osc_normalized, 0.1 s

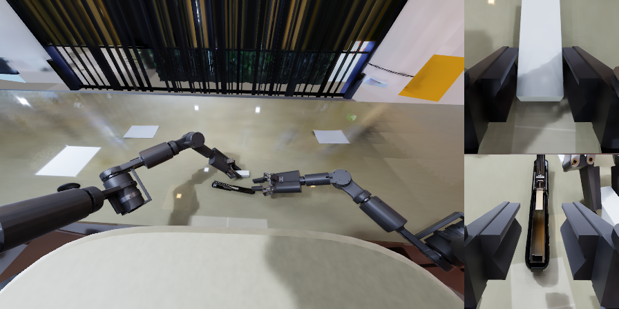R 481 -104 83, 17 85 -50, 98 -19 1, 29. L 590 -24 22, 4 -66 -75, -100 -5 -1, 30. Base. Head 0 49. Camera 119 -1 708, 66 2 -75, 3 -100 0

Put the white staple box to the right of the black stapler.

[0.000, 0.000, 0.000, 0.000, 0.000, 0.000, 0.47, 0.003, 0.001, -0.007, 0.000, 0.000, 0.000, 0.32, 0.000, 0.000, 0.000, 0.000, 0.000]
